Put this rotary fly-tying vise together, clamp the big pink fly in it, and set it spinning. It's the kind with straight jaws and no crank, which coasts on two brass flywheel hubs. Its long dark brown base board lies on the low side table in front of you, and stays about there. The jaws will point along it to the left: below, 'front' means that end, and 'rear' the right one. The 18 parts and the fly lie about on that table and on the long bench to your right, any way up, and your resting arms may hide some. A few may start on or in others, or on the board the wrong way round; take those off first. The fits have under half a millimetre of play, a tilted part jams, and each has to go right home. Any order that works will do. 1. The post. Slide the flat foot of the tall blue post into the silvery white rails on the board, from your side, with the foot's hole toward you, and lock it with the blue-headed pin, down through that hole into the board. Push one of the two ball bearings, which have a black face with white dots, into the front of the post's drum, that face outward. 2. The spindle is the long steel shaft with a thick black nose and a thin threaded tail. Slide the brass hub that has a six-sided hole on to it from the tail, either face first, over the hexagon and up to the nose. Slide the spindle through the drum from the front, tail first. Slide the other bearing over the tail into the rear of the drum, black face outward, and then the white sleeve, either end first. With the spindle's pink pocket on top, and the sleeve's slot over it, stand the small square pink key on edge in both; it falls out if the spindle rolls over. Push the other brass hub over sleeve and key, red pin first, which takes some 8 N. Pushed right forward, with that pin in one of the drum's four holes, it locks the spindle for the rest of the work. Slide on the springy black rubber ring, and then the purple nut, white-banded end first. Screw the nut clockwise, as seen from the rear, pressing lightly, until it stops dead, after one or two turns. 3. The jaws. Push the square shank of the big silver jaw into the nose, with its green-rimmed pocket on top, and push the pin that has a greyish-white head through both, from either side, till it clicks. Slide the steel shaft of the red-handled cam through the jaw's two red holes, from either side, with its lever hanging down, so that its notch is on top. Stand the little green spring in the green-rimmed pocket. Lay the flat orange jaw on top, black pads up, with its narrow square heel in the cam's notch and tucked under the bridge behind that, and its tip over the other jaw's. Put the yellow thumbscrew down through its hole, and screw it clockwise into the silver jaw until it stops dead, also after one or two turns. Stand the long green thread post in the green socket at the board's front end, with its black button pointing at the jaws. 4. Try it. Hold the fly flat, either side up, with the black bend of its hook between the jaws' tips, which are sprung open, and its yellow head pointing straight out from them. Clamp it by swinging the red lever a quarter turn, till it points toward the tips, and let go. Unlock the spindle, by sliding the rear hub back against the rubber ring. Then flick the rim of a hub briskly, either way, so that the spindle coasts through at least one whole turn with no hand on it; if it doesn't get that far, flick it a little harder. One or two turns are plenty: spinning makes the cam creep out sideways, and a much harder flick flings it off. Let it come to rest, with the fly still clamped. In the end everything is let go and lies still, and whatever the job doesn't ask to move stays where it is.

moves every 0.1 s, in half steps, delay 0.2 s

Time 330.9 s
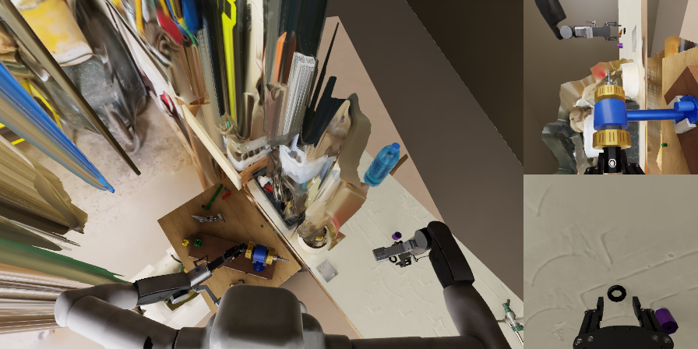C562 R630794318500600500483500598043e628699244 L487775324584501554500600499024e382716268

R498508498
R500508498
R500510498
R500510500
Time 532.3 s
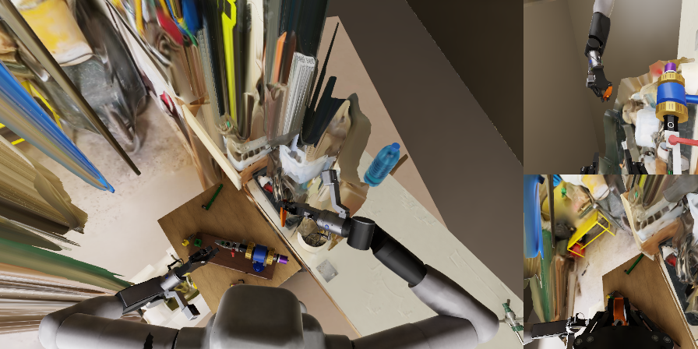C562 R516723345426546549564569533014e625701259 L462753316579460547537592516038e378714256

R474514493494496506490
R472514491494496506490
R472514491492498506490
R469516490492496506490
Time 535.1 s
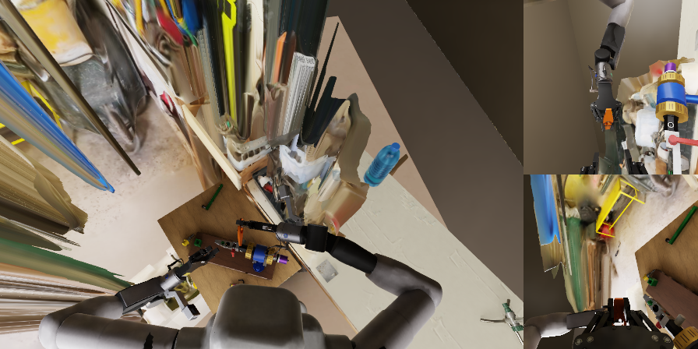C562 R481741335411536527542588520014e611723277 L462753316579460547537592516038e378714256

R482512491494498504490
R484510493
R486508493496498502490
R486510493
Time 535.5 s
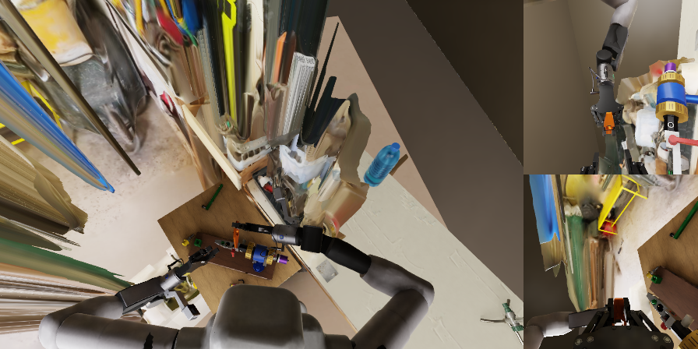C562 R478743333410535525540590518014e608728277 L462753316579460547537592516038e378714256

R488510493e486526495
R488508493496498502490e486528493
R488506493494498504490
R490506497
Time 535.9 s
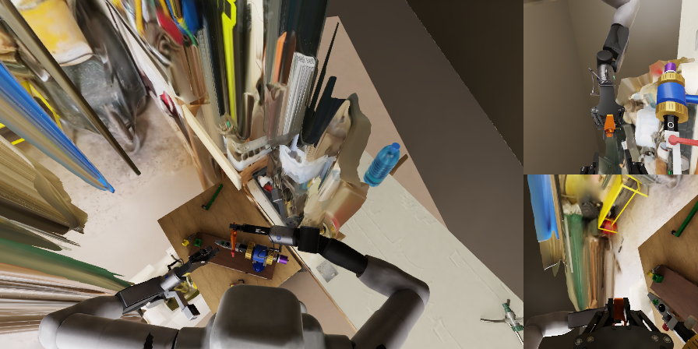C562 R476744332410535524540590517014e606730278 L462753316579460547537592516038e378714256

R490504495
R490504495
R490506495496498502490e486524493
R490508495e486526491
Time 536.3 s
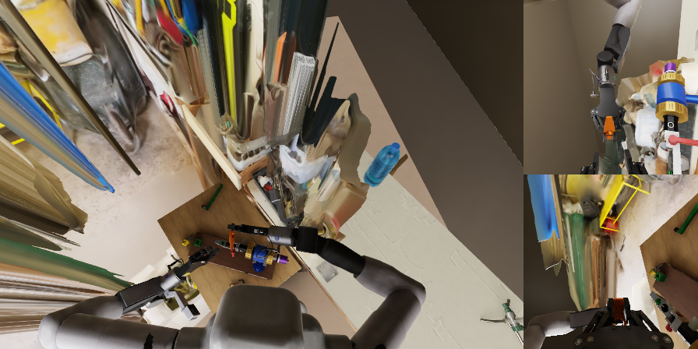C562 R474745332409534523538591516014e604732277 L462753316579460547537592516038e378714256

R490506495
R490506495
R490506495498500502490
R490506495496498502490
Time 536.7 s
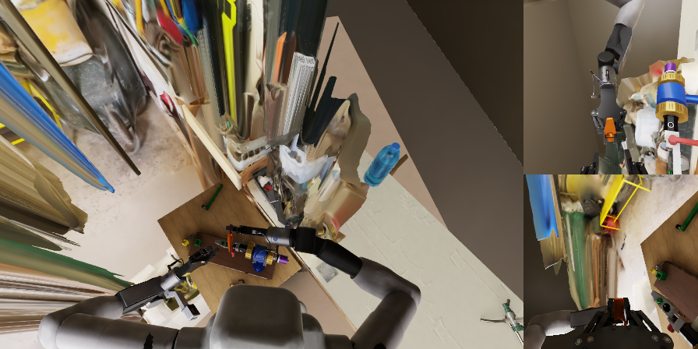C562 R473746331409534522538591515014e602736277 L462753316579460547537592516038e378714256

R492506494e488520493
R494502496e490518493
R496500498
hold
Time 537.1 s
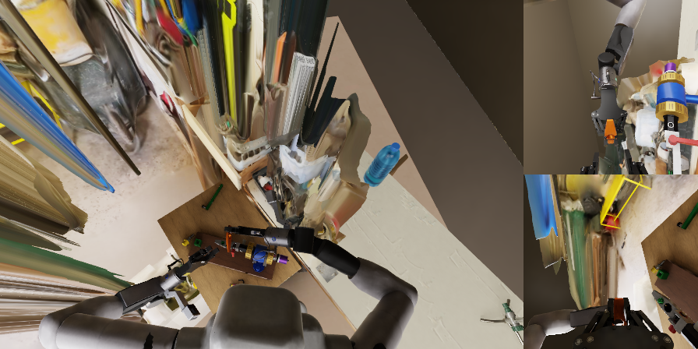C562 R471747331408534521537592515014e601737277 L462753316579460547537592516038e378714256

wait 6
L514492507498502500500
L525486513
L525480515
L514488509
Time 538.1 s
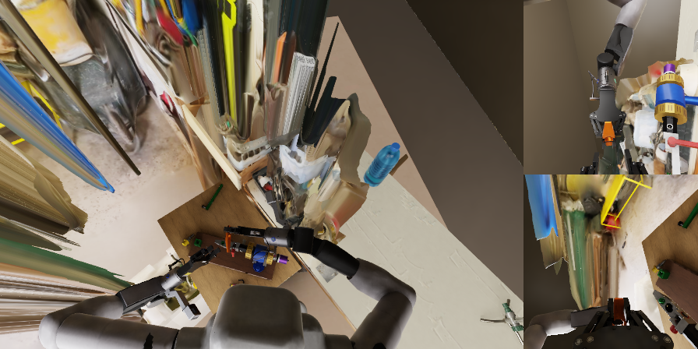C562 R471747331408534521537592514014e600738276 L464753317579462547536592514038e378714256

L512490507
L512490509
L514488509
L512490507500502498500
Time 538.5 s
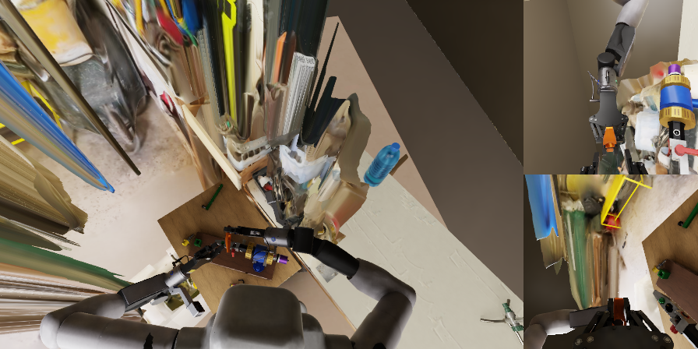C562 R471747331408534521537592514014e600738276 L467751318580461547536592514038e379714257

L512490507e502508492
L512492509e501508490
L510494503
L506496500
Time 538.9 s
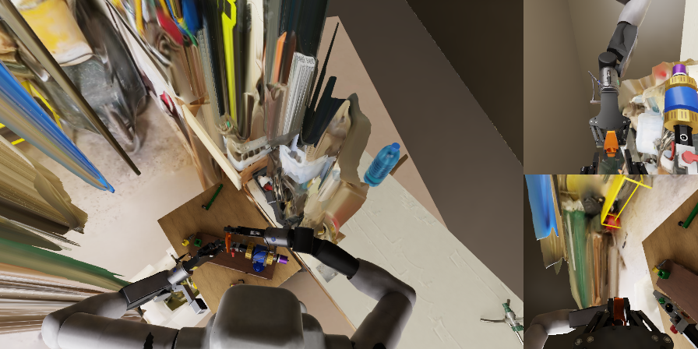C562 R471747331408534521537592514014e600738276 L470749320580461546537592514038e379715257

hold
hold
hold
L506498504
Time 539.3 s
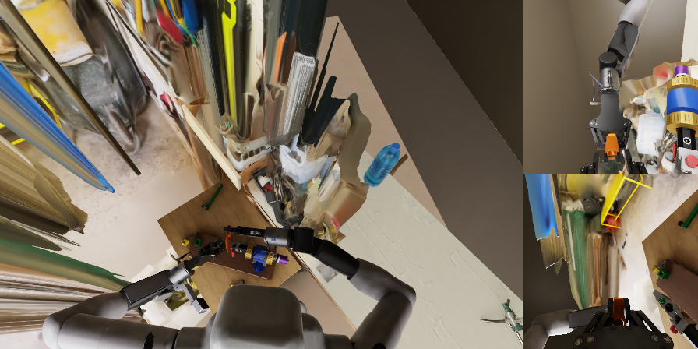C562 R471747331408534521537592514014e600738276 L471748320580461546538592514038e379716257

L512494507500504500500
L514492509
L508492508
L508494506
L510492507
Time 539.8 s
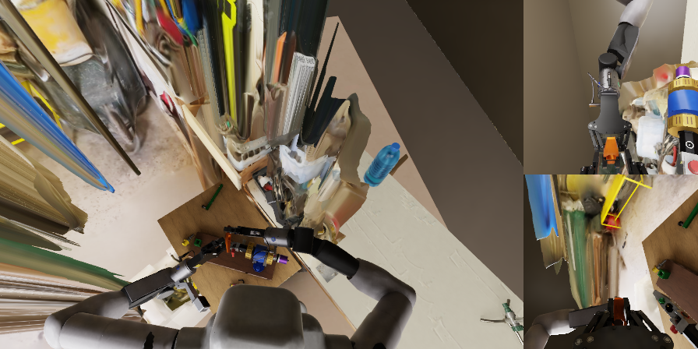C562 R471747331408534521537592514014e600738276 L473748321580461545538592513038e379717257

L510490507
L506494506502500500490
L504496504502500500490
L502498502502500500492
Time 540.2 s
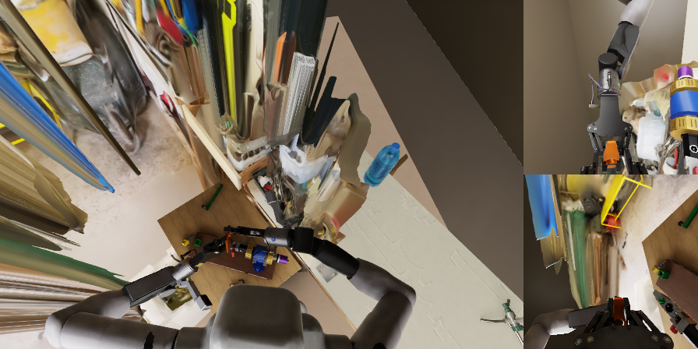C562 R471747331408534521537592514014e600738276 L474747322580461545538592513036e379717257

L502498502e501508490
L500498502502500500472e501508490
L498500500500500500473
L498502500500500500478
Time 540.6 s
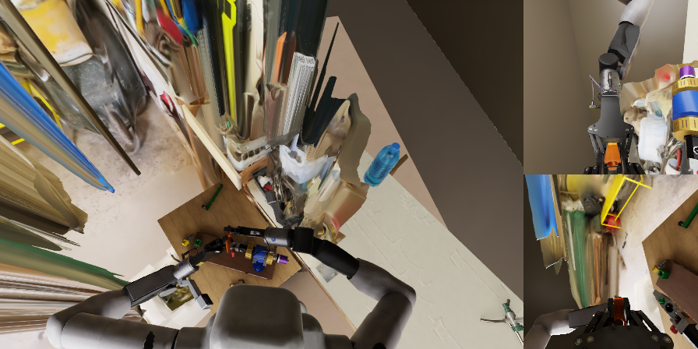C562 R471747331408533521537592514014e600738276 L475746323581460544538592514025e380718257

L500502500500500500478
L498502500500500500478
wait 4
R500500500500502500516
R500500500500502500516
R500500500500500500512
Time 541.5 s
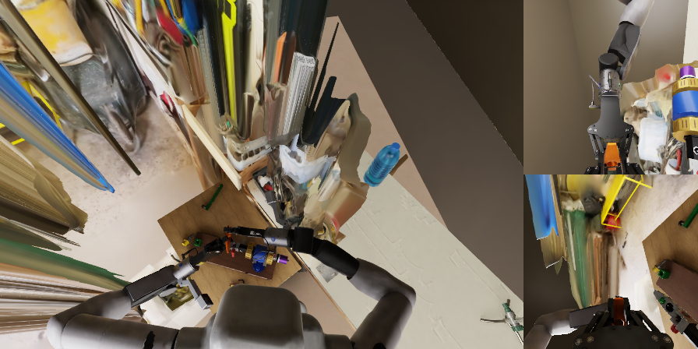C562 R471747330408533521537592514014e600738276 L475746323580460544538592514024e380718257

hold
hold
hold
hold
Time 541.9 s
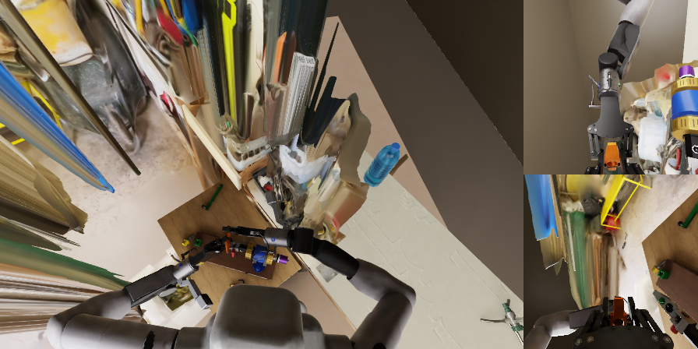C562 R471747331408534521537592514027e601738276 L475747323580460544538592514024e380718256

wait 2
R512496497
R522492495
R522492495
R517496489498500500500
R517500487496500502500e511506477
R517502487e509510476
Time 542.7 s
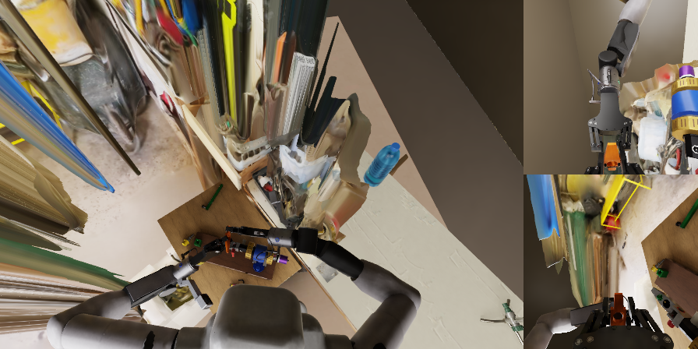C562 R474745330408533521537592514027e603737274 L475747323580460544538592514024e380718256

R515504487496500500500
R511502489
R505504490496498500500
R501508488494498502500
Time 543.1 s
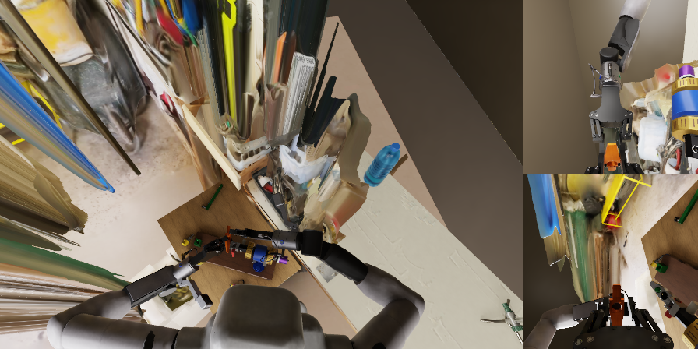C562 R477745328408533520536593512027e605738271 L475747323580460544538592514024e380718256

R501510488494500502500e495516484
R501510488494500500500e493518484
R499506488
R497504488496500502500
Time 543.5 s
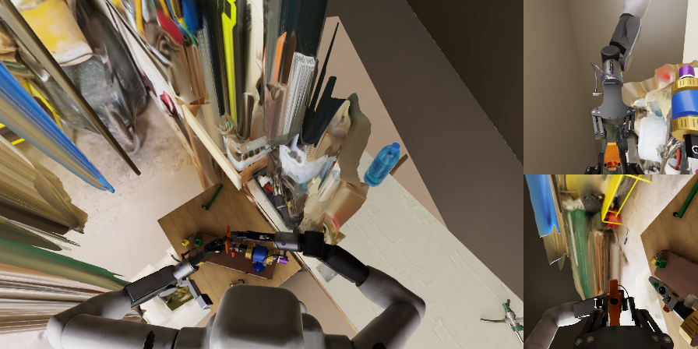C562 R478746326407533519535593509027e605738269 L475747323580460544538592514024e380718256

R499506490496500500500
R499506490496498500500
R500506492496498500500e491516488
R500508492494500500500e491518484
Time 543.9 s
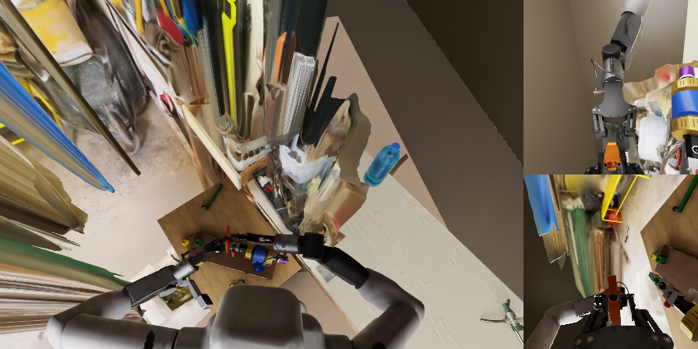C562 R478747324407533517534594507027e605740267 L475747323580460544538592514024e380718256

R500506492
R499506490496500502500
R499504490
R499506490496500500500
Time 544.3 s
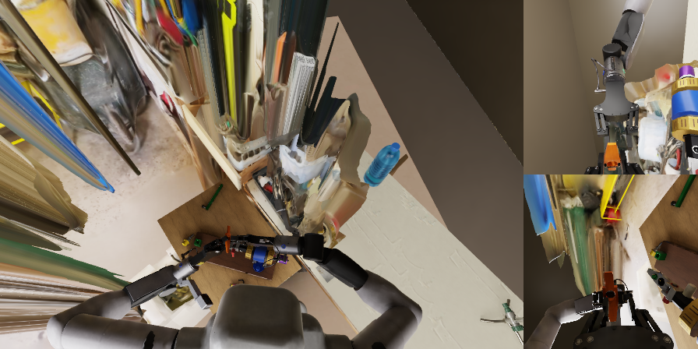C562 R478748322407533516534594504027e604742266 L475747323580460544538592514024e380718256

R499506490496500500500e491514488
R500504494e491514488
hold
hold
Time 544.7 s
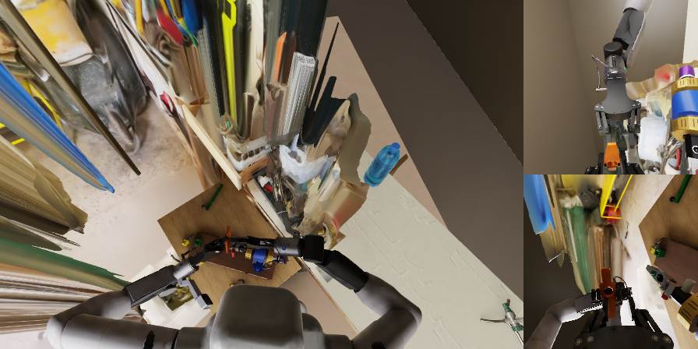C562 R478749321407533515534594502027e604743264 L475747323580460544538592514024e380718257

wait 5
L498506502510508509490
L494512502521516519490
L489514511525518523490
L489512511525518523490
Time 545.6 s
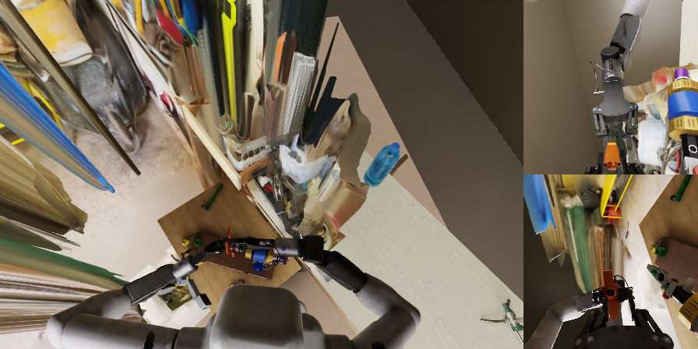C562 R478749321407533515533594502027e603744264 L475748322584462538534593516024e380718257

L489512511525518523490
L489512513527518523490
L489512513527518521490
L491510512525518521490
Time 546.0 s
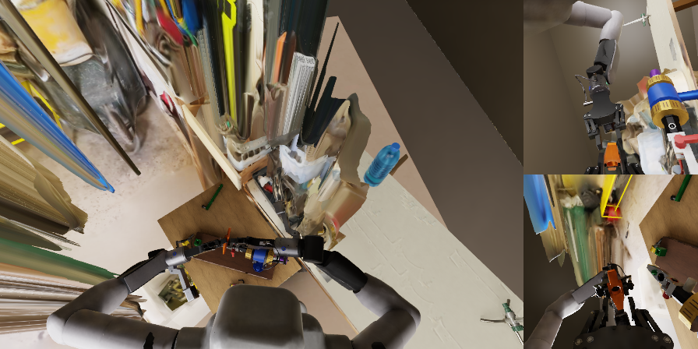C562 R478749321407533515533594502027e603744264 L473751322594472519521593529024e380718260

L491512512525518523490
L491510512527518521490
L491510510527518521490e509508518
L491512510525518521490
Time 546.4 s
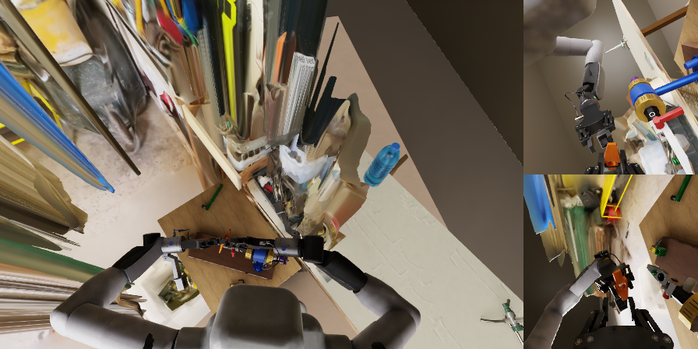C562 R478749321407533515533594502027e603744264 L471754323599486501512589544024e381718264

L491510512525518521490
L491512512525518521490
L491508512525518521490
L491510510525518523490
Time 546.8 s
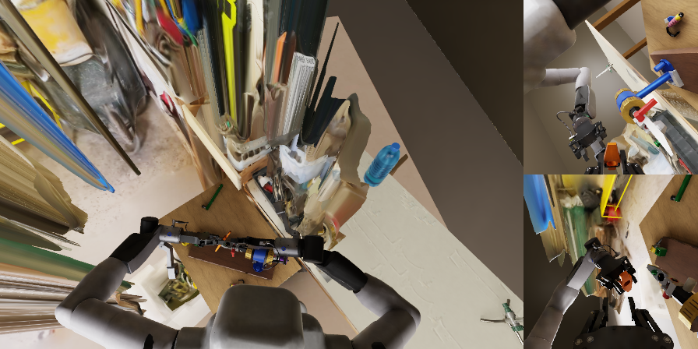C562 R478749321407533515533594502027e603744264 L469758324599504486505581558024e383718269

L492512508527520523490
L490512508527520523490
L486512509525520523490
L490512508525520523490e507466528
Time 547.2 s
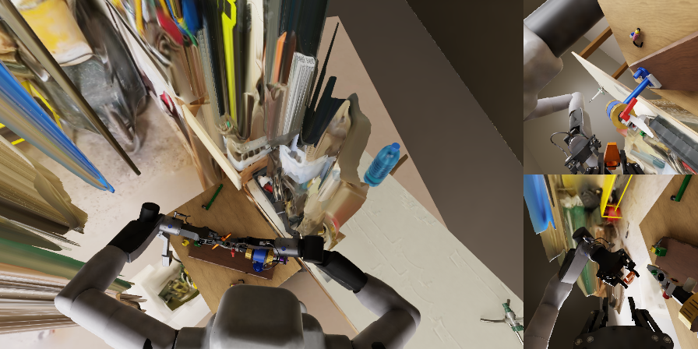C562 R478749321407533515533594502027e603744264 L467761325594523475502570572024e384712275

L490514508525520523490
L492510508527520521490
L494512506525520521490
L494512506525520521490
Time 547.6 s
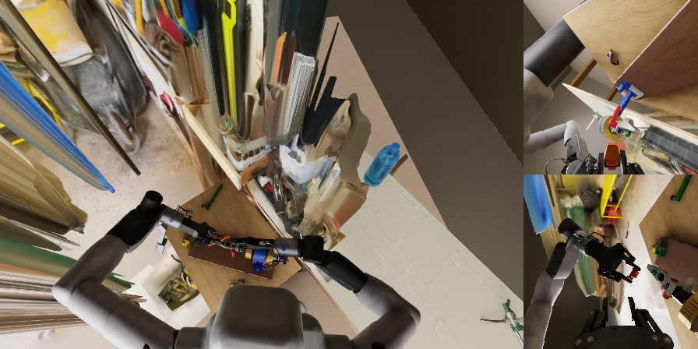C562 R478749321407533515533594502027e603744264 L464765326585543469502556583024e385706279

L494512506525520523490
L494512506525520523490e505466514
L494512506525520521490e505462516
L490512504525522523490
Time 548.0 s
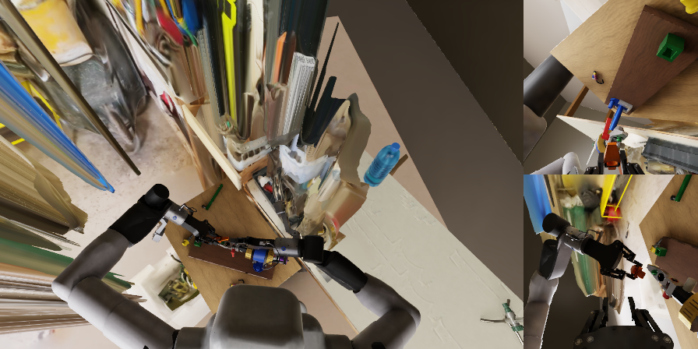C562 R478749321407533515533594502027e603744264 L462768327571562467507541591024e385703282

L490512506525522523490
L494512506525520523490
L496512504525520523490e504464510
L498512502525520521490e506460510
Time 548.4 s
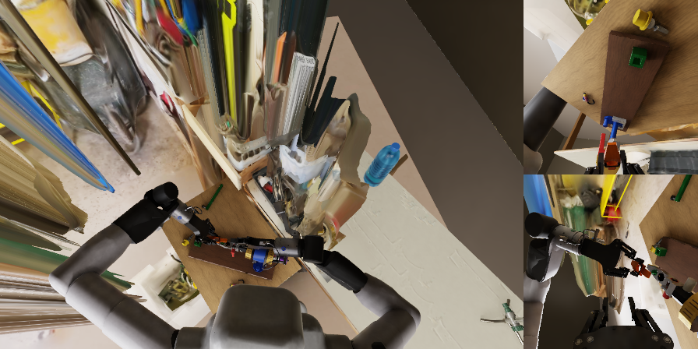C562 R478749321407533515533594502027e603744264 L460771328555578470515525596024e386697284

L504508500519516515490
L512504497508508508490
L514504497504504506490
L514506497504504506490e513470513
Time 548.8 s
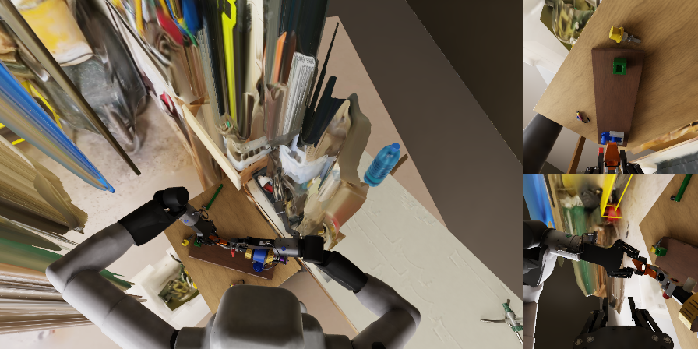C562 R478749321407533515533594502027e603744264 L460773329542588477524514596024e387691285

L516504497506506506490e515464515
L508502498504504506490
L504500498
hold
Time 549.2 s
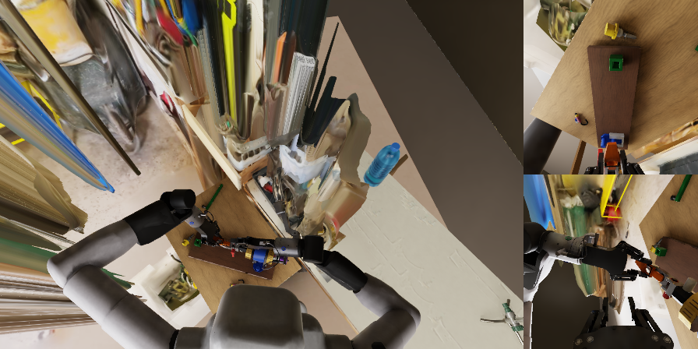C562 R478749321407533515533594502027e603744264 L463774328538590479526511596024e389688287

hold
hold
L506502498496502500490
L510500497494504500490
L512502497496504500490
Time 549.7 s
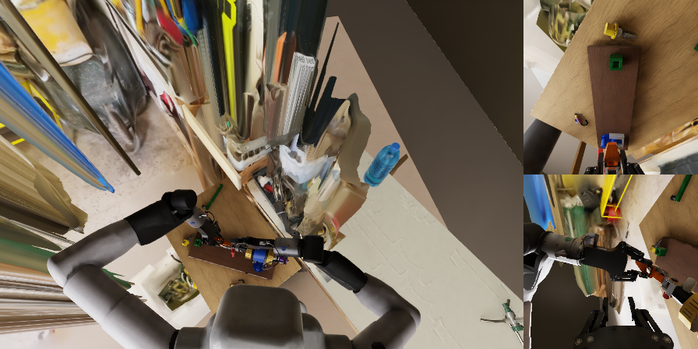C562 R478749321407533515533594502027e603744264 L463774328537590479526512596024e389687288

L512502497e517472515
L514502497e519466515
L508500498
L506500498
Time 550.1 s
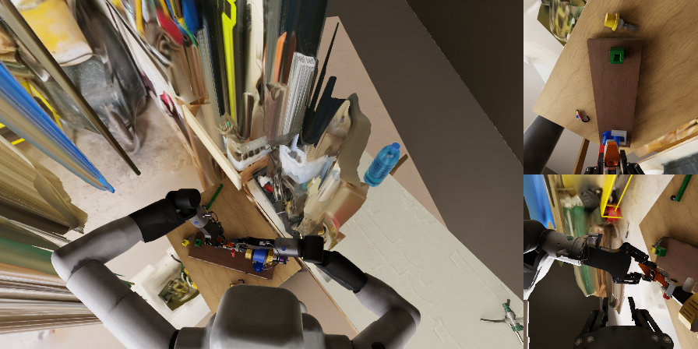C562 R478749321407533515533594502027e603744264 L466775327537590476528514595024e392685291

hold
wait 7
L506500498
L510500496504498500490
L510500496
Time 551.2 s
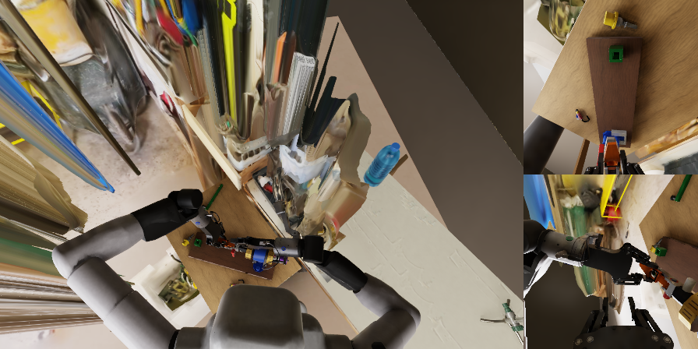C562 R478749321407533515533594502027e603744264 L467775327537590476528514595024e393683292

L508498498e506480502
L510500497e510478505
hold
hold
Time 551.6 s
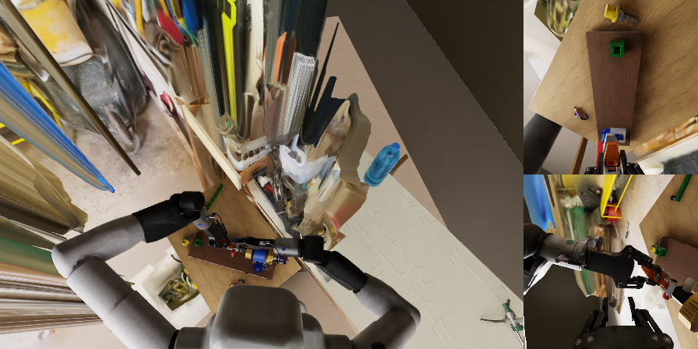C562 R478749321407533515533594502027e603744264 L469775326537590478527512596024e394681292

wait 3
L498502500
hold
hold
L498502500502500500514
L498500500502500500513
L498498500500500500510
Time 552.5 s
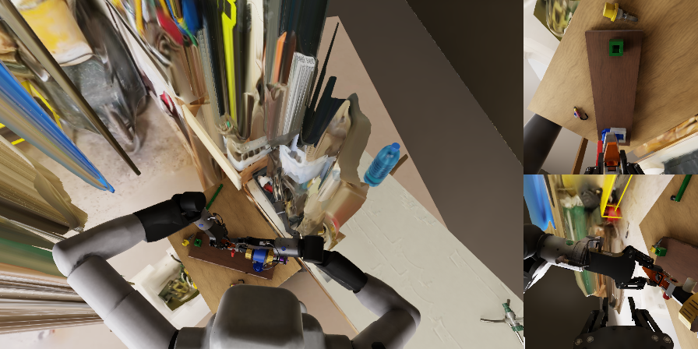C562 R478749321407533515533594502027e603744264 L470775326537590478527512596024e394680292

L498498504
L498498504
L498498504
L500498504
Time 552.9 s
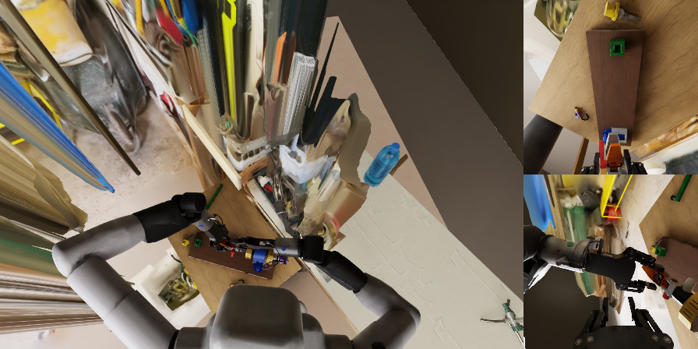C562 R478749321407533515533594502027e603744264 L470775326537590478528512595035e394680292

L500498504
L498498504
L498498504
L498498504
L498500504
L498500504
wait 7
R497504488502496500500 L500490502
R495506478506494500500 L498482504498498498500
R492508470508492498500 L496476506498496498500
R494510468508492498500 L496474506500494500500
R494510470508492498500 L498474506500494500500
